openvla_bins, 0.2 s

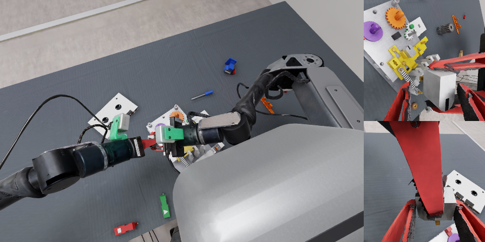R -82 60 518, -90 16 40, -8 -97 22, 33. L -93 62 510, 61 -15 78, 75 -18 -63, 42. Camera 773, 0 -38 -93

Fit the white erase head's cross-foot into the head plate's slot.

128 128 128 128 128 128 72 129 128 129 128 128 128 105
